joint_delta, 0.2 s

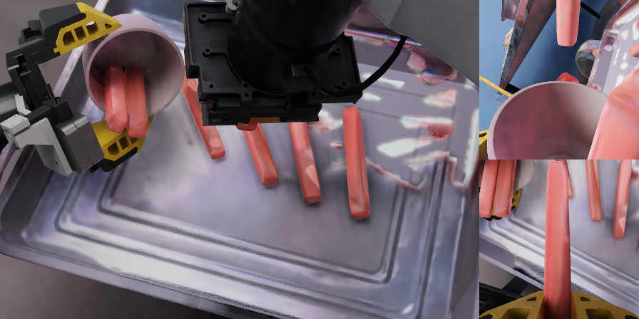R joints 42 101 111 -84 -4 35, 262 29 444, 16 26 -95, 17 -96 -23, 14. L joints 12 100 32 66 77 60, 354 144 362, 43 -90 -1, -48 -22 -85, 84. Camera -2 0 845, 48 7 -87, 3 -100 -6

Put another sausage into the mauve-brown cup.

R514537551483454496497 L500500500500500500490
